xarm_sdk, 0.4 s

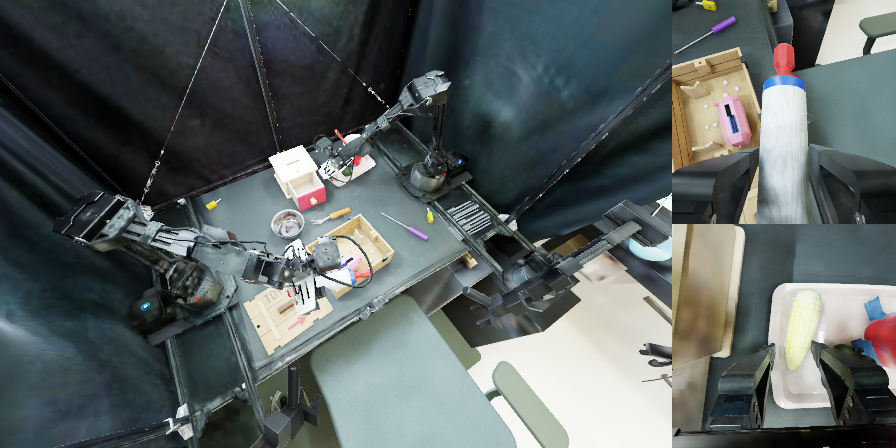R 232 -147 28, 52 -4 -86, 14 -98 13, 38. L -252 140 260, -15 -56 -82, -97 26 1, 39. Camera -434 216 837, 45 -26 -85, -50 -87 0
right.set_servo_cartesian([232.3, -147.3, 27.6, 171.5, -30.1, 12.4])
right.set_gripper_position(518)
left.set_servo_cartesian([-252.1, 140.0, 260.0, 179.6, -35.4, -104.6])
left.set_gripper_position(535)

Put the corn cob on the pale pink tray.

right.set_servo_cartesian([231.9, -142.9, 41.9, 172.1, -30.4, 12.6])
right.set_gripper_position(545)
left.set_servo_cartesian([-252.0, 139.9, 259.7, 179.6, -35.4, -104.6])
left.set_gripper_position(0)
